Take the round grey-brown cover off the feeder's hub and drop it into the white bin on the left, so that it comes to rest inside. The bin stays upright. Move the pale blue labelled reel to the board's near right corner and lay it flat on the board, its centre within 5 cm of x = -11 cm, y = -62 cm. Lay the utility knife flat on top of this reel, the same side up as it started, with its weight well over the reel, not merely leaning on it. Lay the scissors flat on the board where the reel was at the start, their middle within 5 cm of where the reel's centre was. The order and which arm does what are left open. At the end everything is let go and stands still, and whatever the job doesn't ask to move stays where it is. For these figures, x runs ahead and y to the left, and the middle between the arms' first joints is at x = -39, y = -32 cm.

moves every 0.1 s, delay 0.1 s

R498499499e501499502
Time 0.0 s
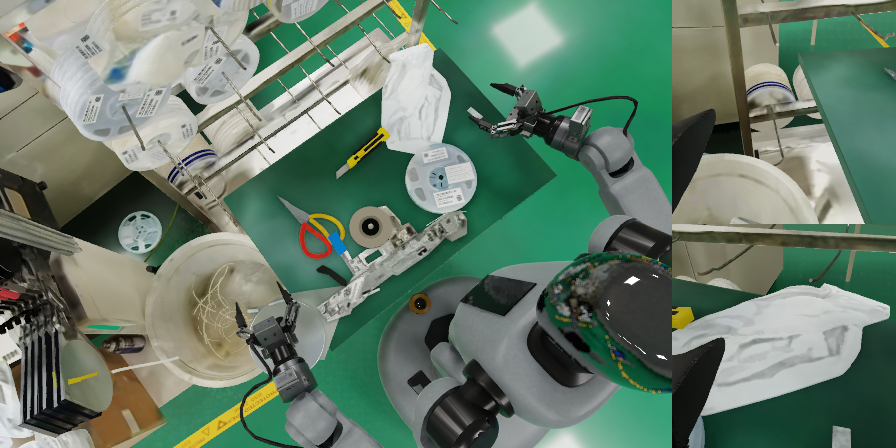C577 R580767391419527552554500584099e689774280 L453770280457529585588496546099e548779159

R494497498500498500500e503498507
R486494494501494500500e507495516
R480491491501492499500e510492525
R475489489501490499500e512488532
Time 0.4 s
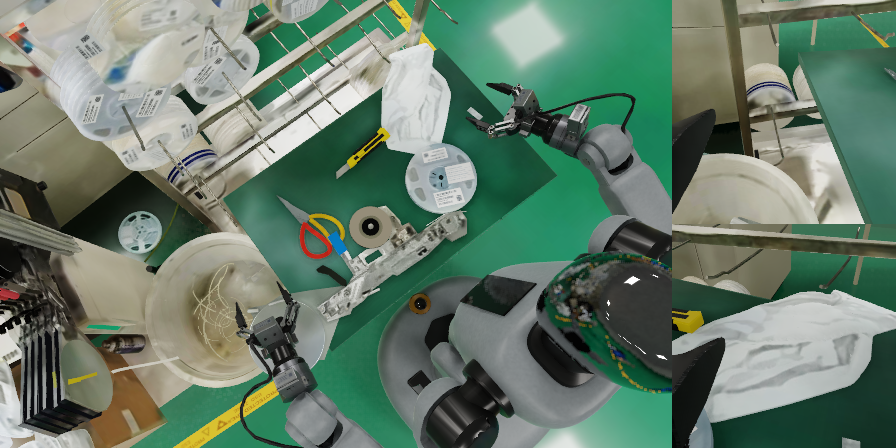C577 R576766390417527549550499586099e691772284 L453770280457529585588496546099e548779159

R471488485501488498500e513484539
R469488482501486497500e513480544
R467489478501485496500e513474549
R467491474501484495500e511468552
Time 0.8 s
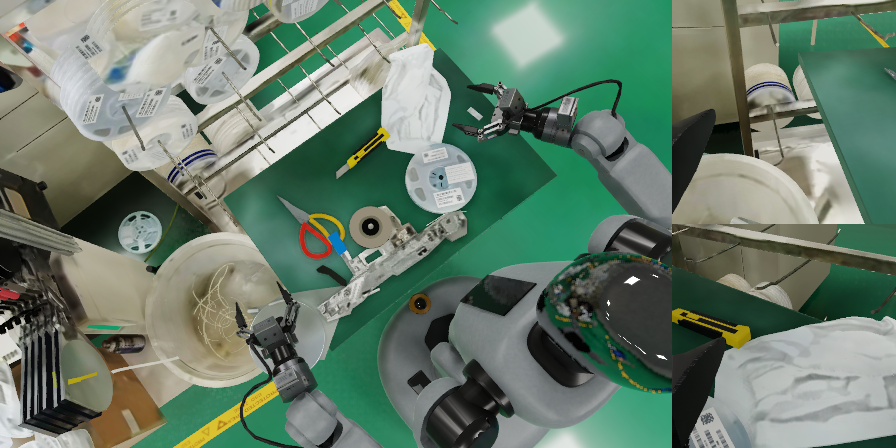C577 R564760383410529533534497594099e696765300 L453770280457529585588496546099e548779159

R468494470500484494500e509462554
R470497468500483492500e505456556
R474501467500483490500e501450556
R478504467500484489500e496444554
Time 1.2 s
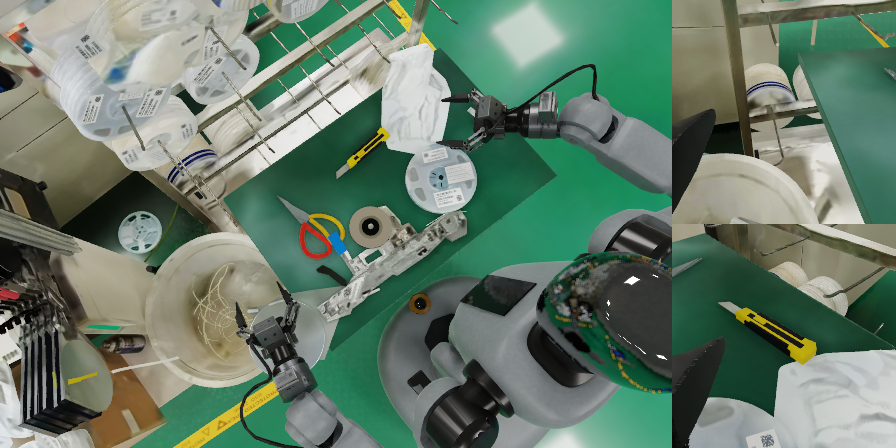C577 R551758370408538511510495599099e700749322 L453770280457529585588496546099e548779159

R483509467500485487500e492439550
R488512468500486485500e486435546
R493514471500488484500e482433540
R498517475500490484500e478430533
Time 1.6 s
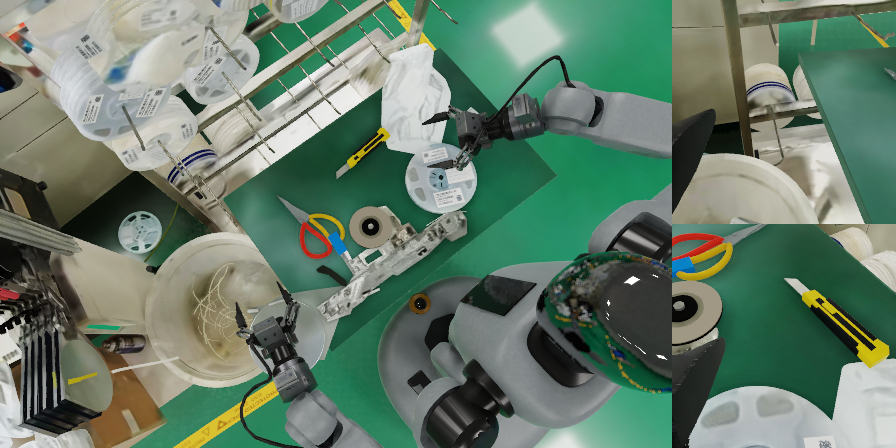C577 R544761356416554492488497599099e696724342 L453770280457529585588496546099e548779159

R504519479501492483500e474430526
R507519483501493483500e470431520
R511518488502494482500e467432513
R513517493502496483500e465436507
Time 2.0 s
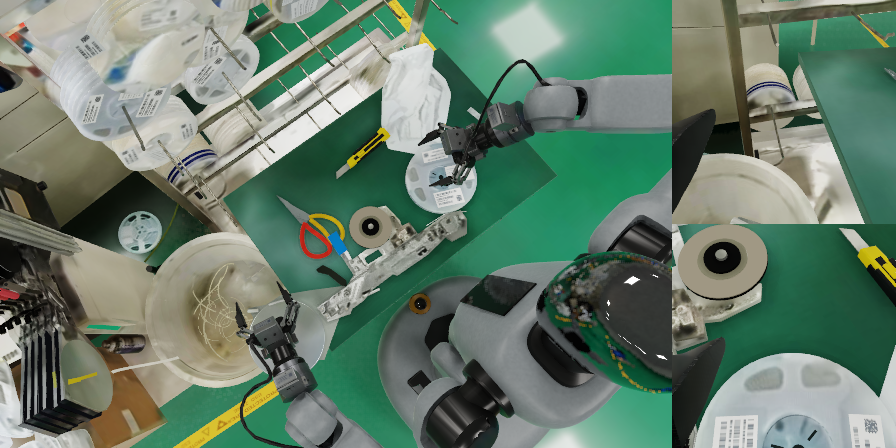C577 R546768348433572483476501597099e685696352 L453770280457529585588496546099e548779159

R514516496503498484500e465440501
R515514500504500485500e465445496
R516512502504500486500e466451492
R516510505504501487500e468457490
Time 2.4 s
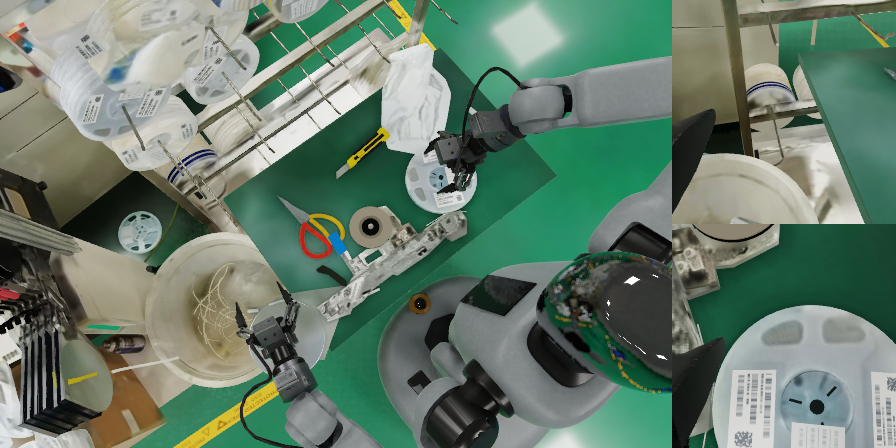C577 R552774345451586484474503597099e671672353 L453770280457529585588496546099e548779159

R514508506503501489500e471464489
R512506506503501491500e475470489
R510504506503502493500e480477490
R507502505503502495500e486484492
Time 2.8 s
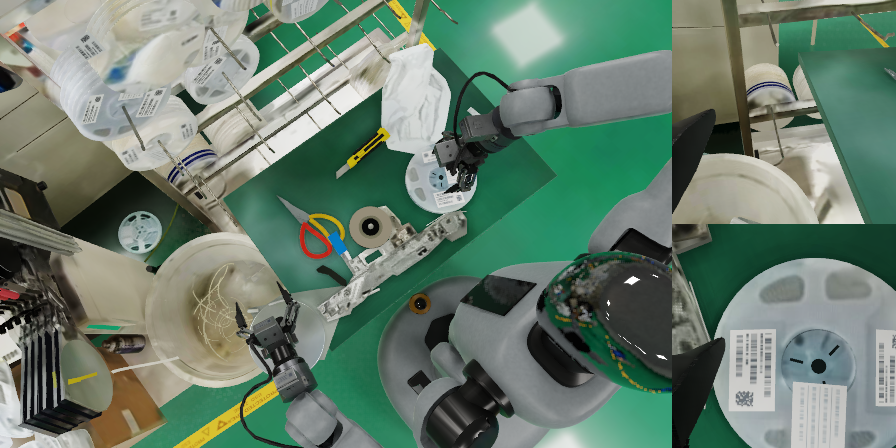C577 R557777347464593489476503597099e660658349 L453770280457529585588496546099e548779159

R505501503501501497500e492491495
R503501501e496497498
hold
hold
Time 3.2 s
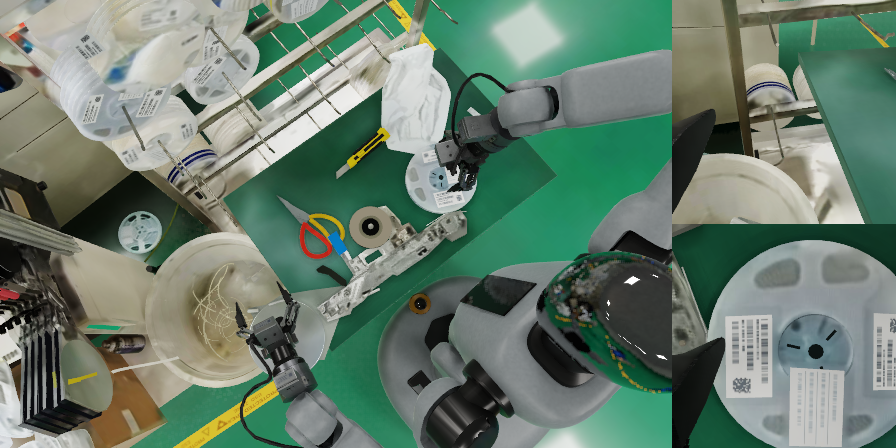C577 R559777348468594490477502597099e656654348 L453770280457529585588496546099e548779159

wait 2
R490507499
R481514496500499500500
R477519494e449486504
R476519494e446484500
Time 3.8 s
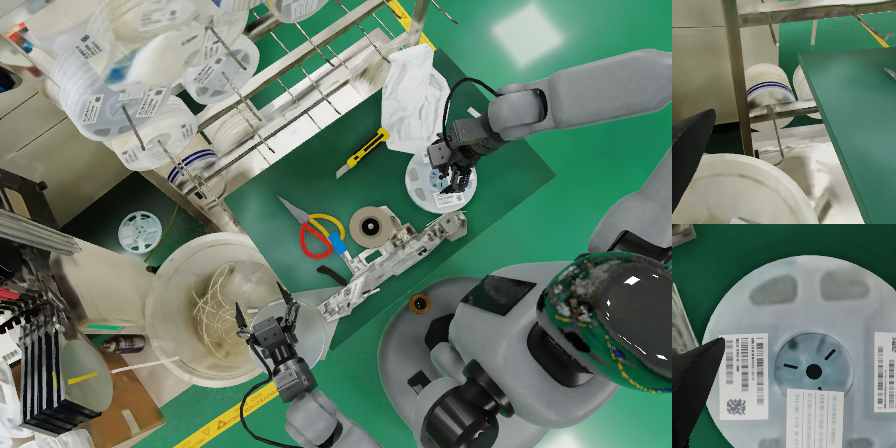C577 R554781347467594490477502597099e650654350 L453770280457529585588496546099e548779159

R479520497501499498500
R478520496500498499500
R479519495
R482521496e464505505
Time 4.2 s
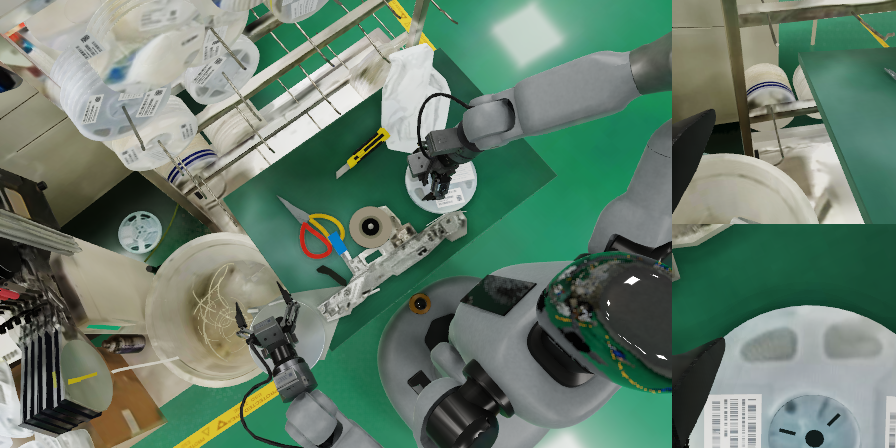C577 R545788346468594490475502597099e632651351 L453770280457529585588496546099e548779159

R488520496e470504503
R495520499
R506512502
R514505504
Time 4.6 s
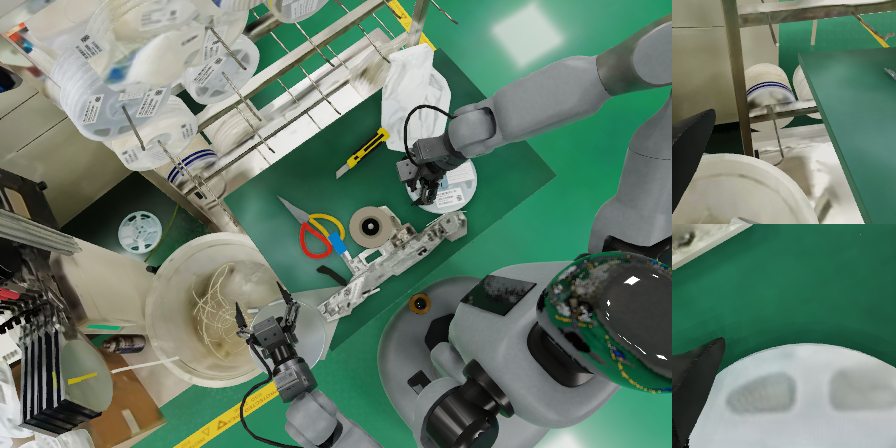C577 R541796345468594490475502597099e623654354 L453770280457529585588496546099e548779159

R520501505
R523500505
R528501505
R532502506
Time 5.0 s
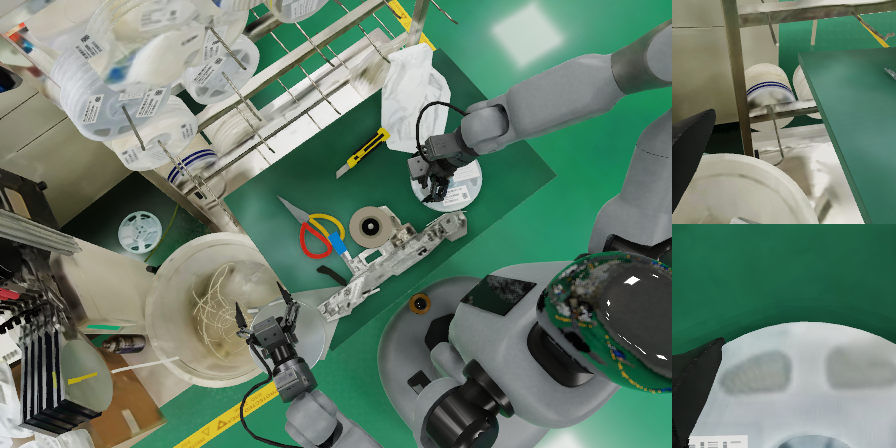C577 R548796347468594490474502597099e629654354 L453770280457529585588496546099e548779159

R534502505
R535502505
R535502504
R534502504
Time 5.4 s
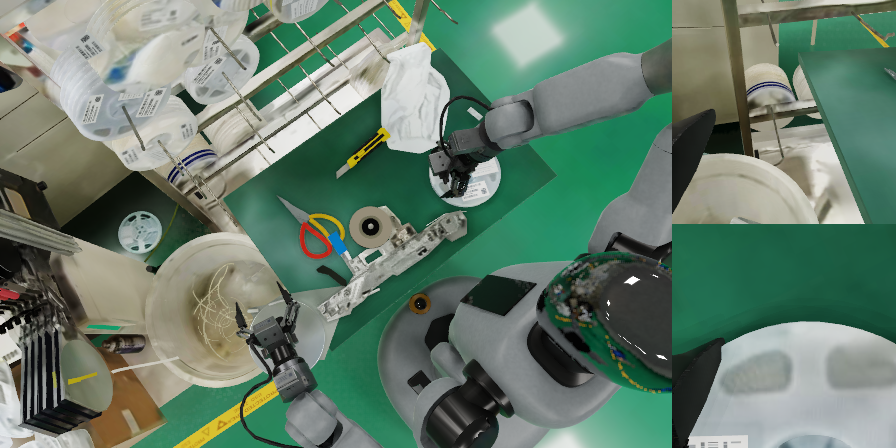C577 R560796350467594490474501597099e640653352 L453770280457529585588496546099e548779159

R534502504
R534501504
R534501504
R534502504
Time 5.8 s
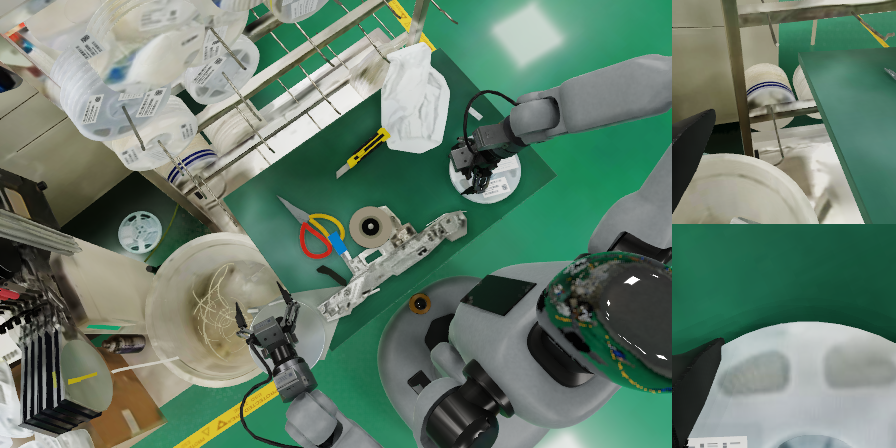C577 R573796352468594490474501597100e650652348 L453770280457529585588496546099e548779159

R528502503
R523501502
R510492499
R498484497
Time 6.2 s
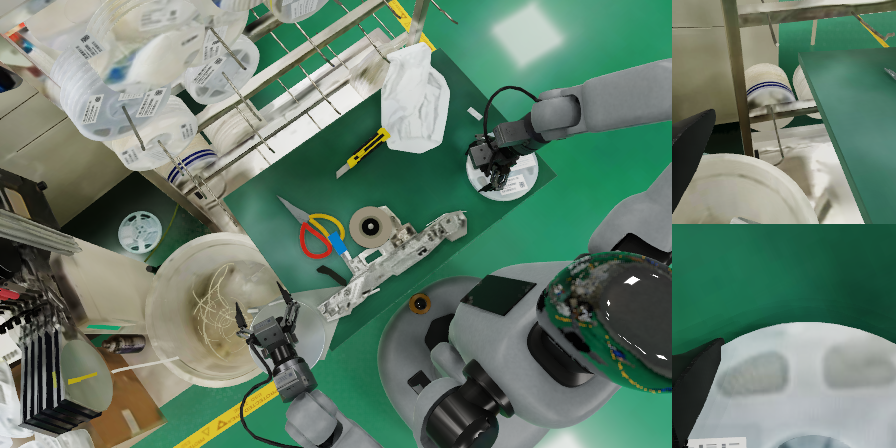C577 R582796353468594490475502597100e656650343 L453770280457529585588496546099e548779159

R489474496
R486469496
R490480498
R496493499
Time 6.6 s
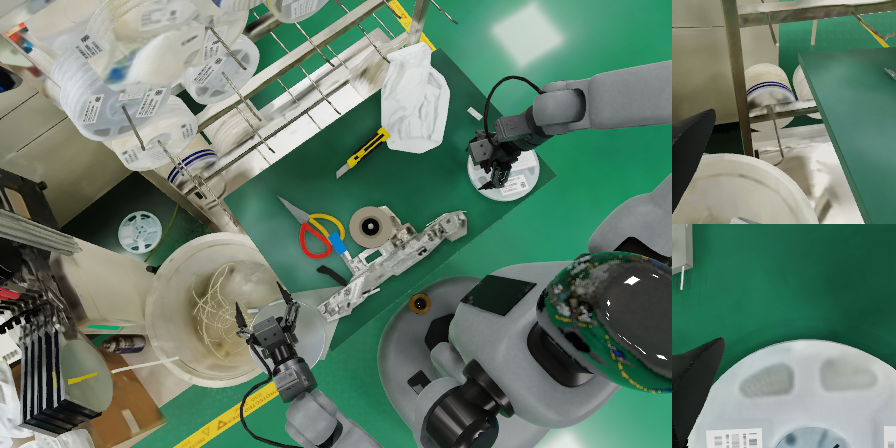C577 R579786352468594490475502597100e657646337 L453770280457529585588496546099e548779159

hold
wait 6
R487500496500503501500
R475500493501507501500
R470501489501507501500
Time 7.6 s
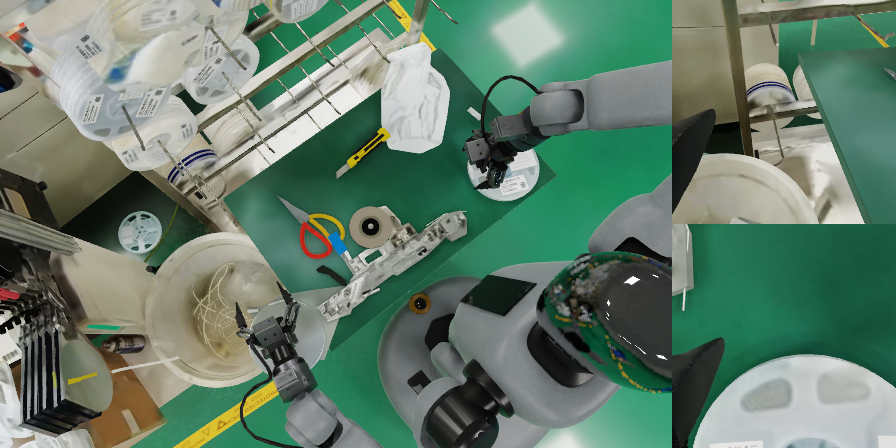C577 R574785351467594492481501598100e655646337 L453770280457529585588496546099e548779159

R470501488500507501500
R470501489500507501500
R470501490500507501500
R470501489500507501500
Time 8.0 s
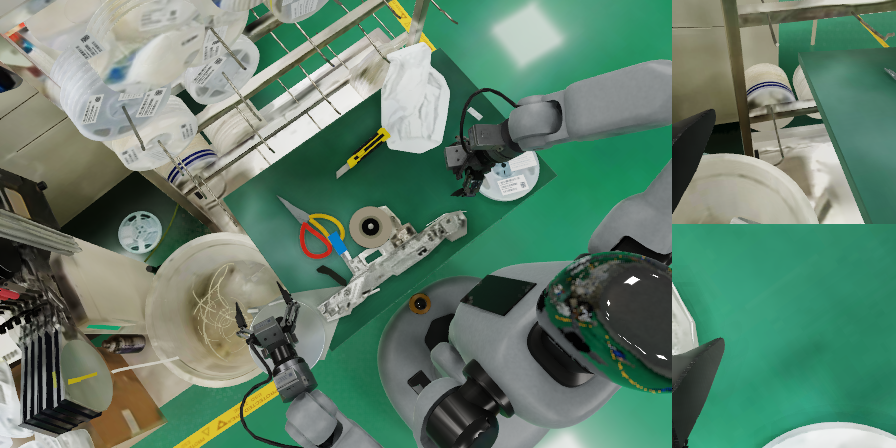C577 R563785348465593496491501600100e648646341 L453770280457529585588496546099e548779159

R469501490501507501500
R469500490501507502500
R468500490501507502500
R469500490501507502500
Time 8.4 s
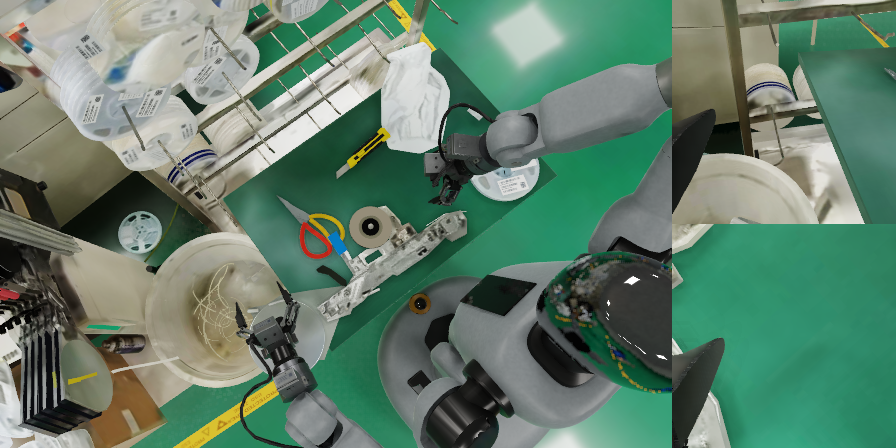C577 R551785344463593501503500600100e636645344 L453770280457529585588496546099e548779159

R468500491501507502500
R468500491500508501500
R467500491500508501500
R466499491501507502500
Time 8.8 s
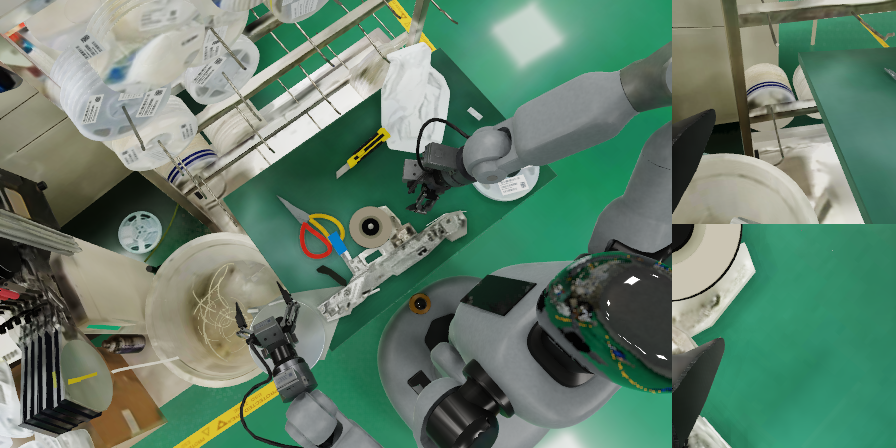C577 R539785340462592506516500599100e623645344 L453770280457529585588496546099e548779159

R467500491501507502500
R468500491501508502500e477514512
R467499492501508502500e480520517
R466499489499508503500
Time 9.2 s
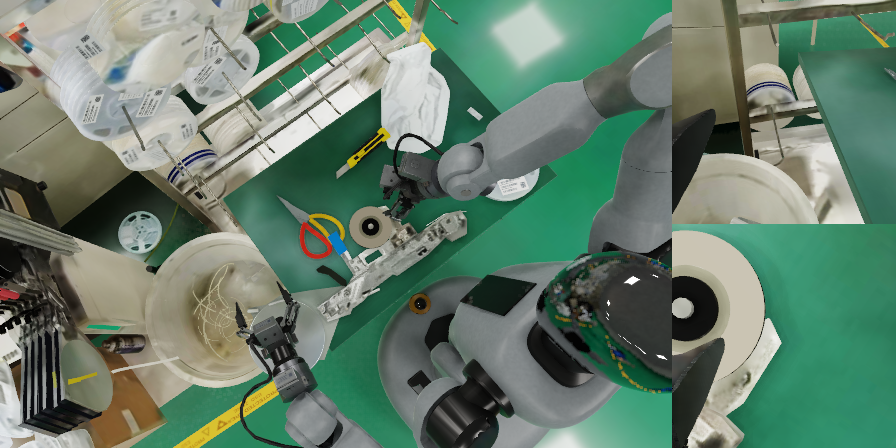C577 R527786337462592512527499596100e611648345 L453770280457529585588496546099e548779159

R466499490500508503500
R467500491500508502500e474519510
R466499491500508502500e478532522
R466499490500509502500
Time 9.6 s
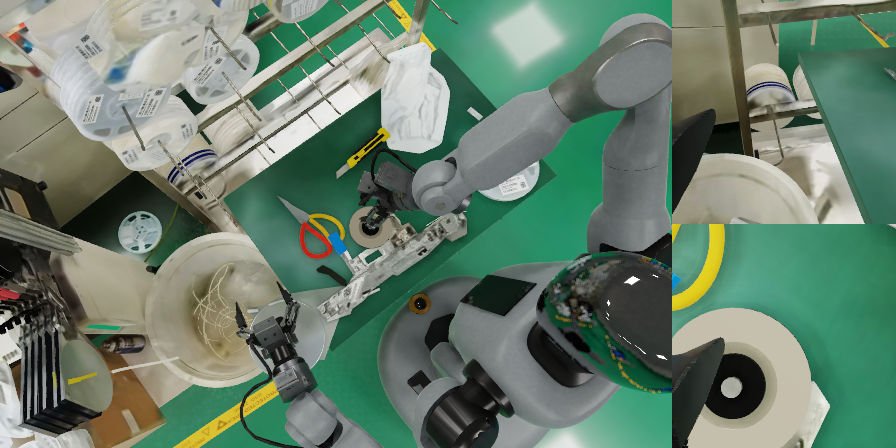C577 R514785333461590517538499592100e601655349 L453770280457529585588496546099e548779159

R466499488500509502500
R466500487499508502500e477549523
R466500488498508503500
R466499489499509503500
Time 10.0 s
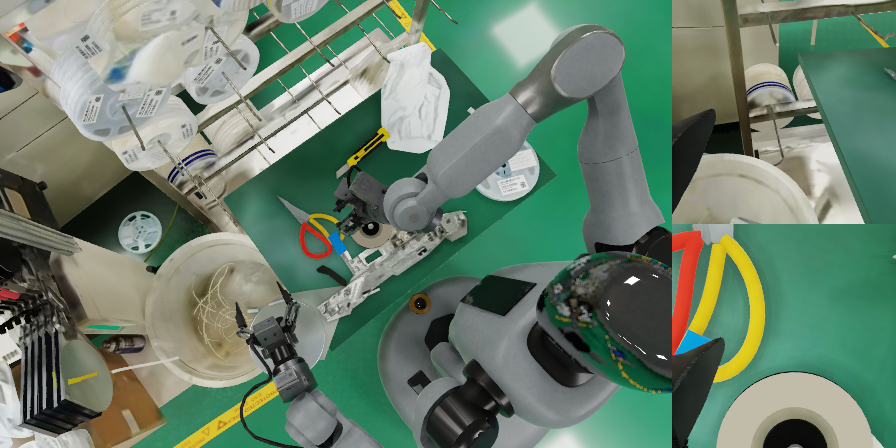C577 R502785329462590522549499587100e592672358 L453770280457529585588496546099e548779159

R467499491500509502500e471535501
R469500490499508502500e473533499
R473500493499507502500
R479500495500506501500
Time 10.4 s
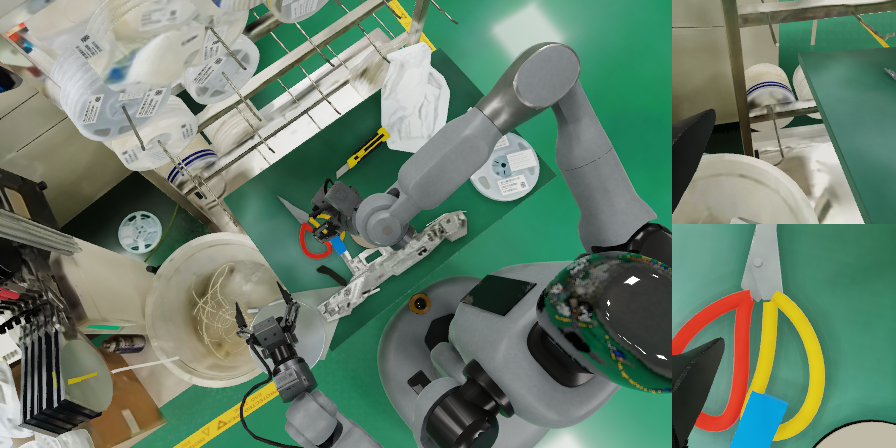C577 R490785325462589526559501581100e582684358 L453770280457529585588496546099e548779159

R488500499500504500500e490524502
R490500499500503501500e493530506
R491502497499503501500
R490501496500503501500
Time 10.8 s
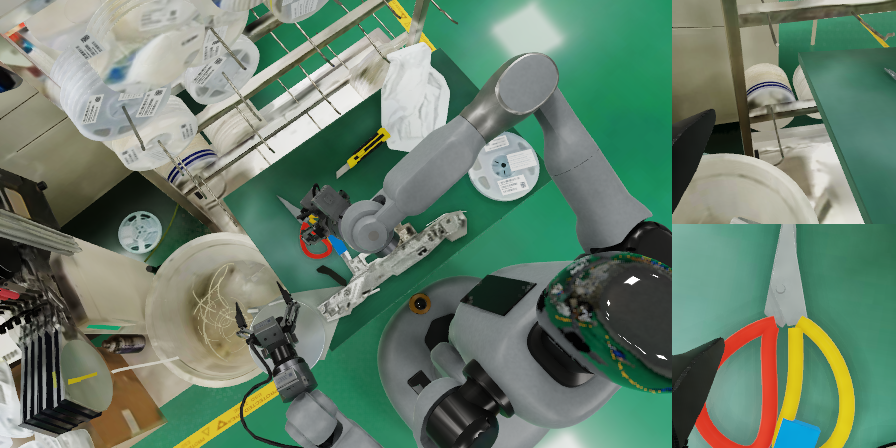C577 R485785324463588529563501578100e577691358 L453770280457529585588496546099e548779159

R491500499500503500500e493523501
R493500499500503500500e494529503
R493502497499503500500
R492501498499502501500
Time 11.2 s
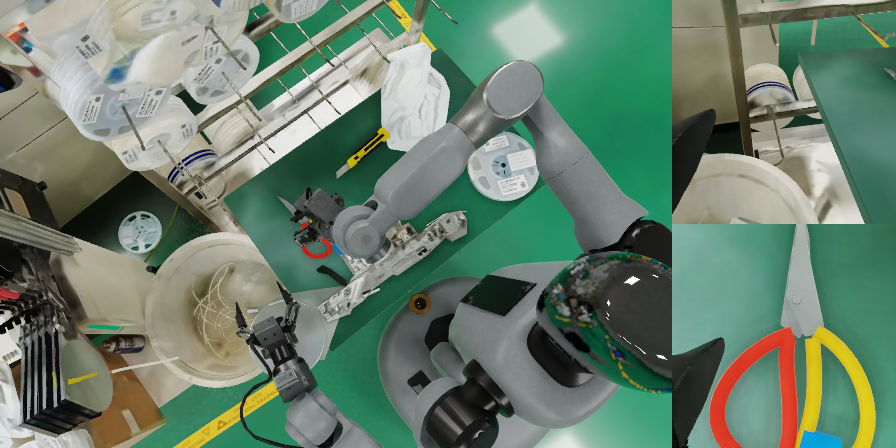C577 R481785323464588530566501576100e574699357 L453770280457529585588496546099e548779159

R494500500e496515500
R497500501e498514501
hold
hold
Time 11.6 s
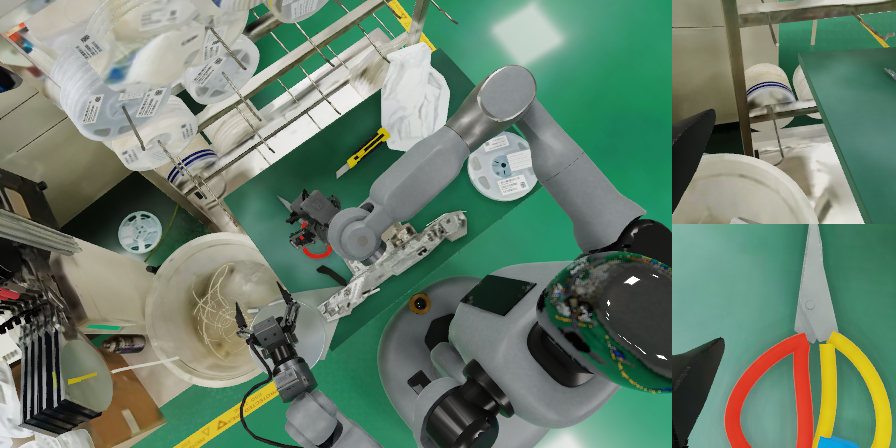C577 R480785322463588530566502575100e573703357 L453770280457529585588496546099e548779159

R500501502
R500501502
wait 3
R500514501
R500527501
R503530499
R503522497
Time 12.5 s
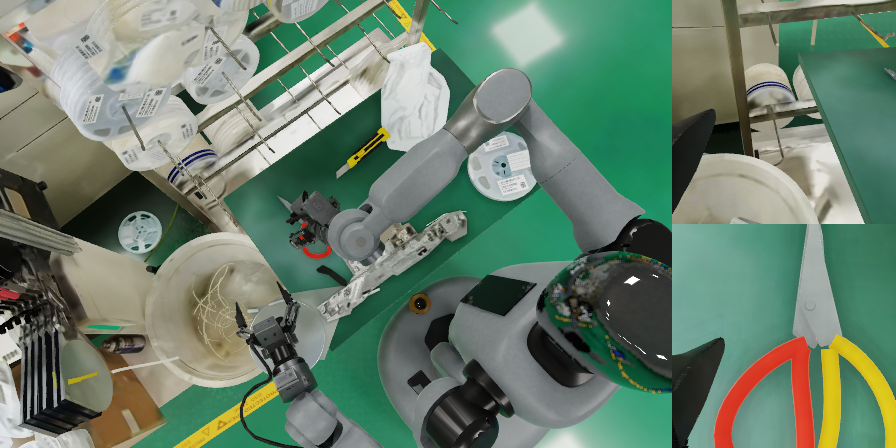C577 R479791323463588530566502575100e572706357 L453770280457529585588496546099e548779159

R504513495e499515500
R506509493e500514501
R505504493499500500469
R501500497500500500469
